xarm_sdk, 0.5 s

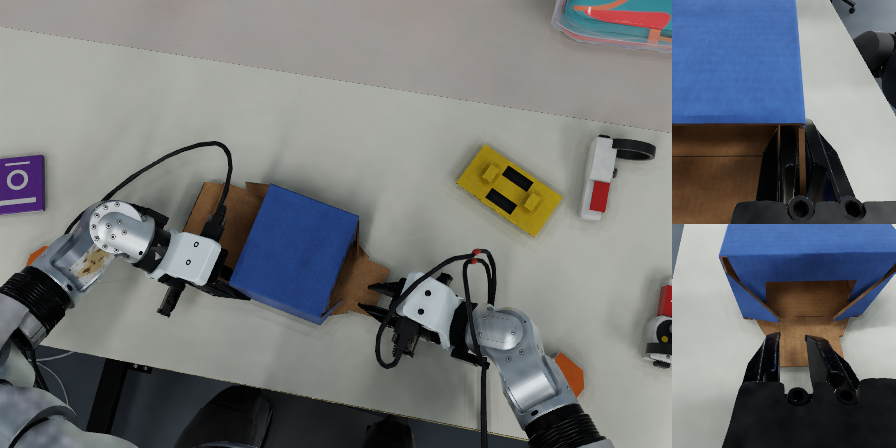R 252 -30 35, 8 86 -51, 99 -10 -1, 18. L 218 117 31, -8 -83 -55, -100 8 1, 3. Camera 115 -26 899, 24 7 -97, 28 -96 0
right.set_servo_cartesian([252.2, -29.6, 34.8, -178.7, -59.5, 83.2])
right.set_gripper_position(190)
left.set_servo_cartesian([217.5, 117.0, 30.7, 178.6, -56.8, -93.5])
left.set_gripper_position(27)

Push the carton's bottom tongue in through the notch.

right.set_servo_cartesian([249.6, -58.9, 25.7, -177.9, -55.8, 82.7])
right.set_gripper_position(183)
left.set_servo_cartesian([217.5, 117.1, 30.7, 178.8, -56.8, -93.7])
left.set_gripper_position(6)
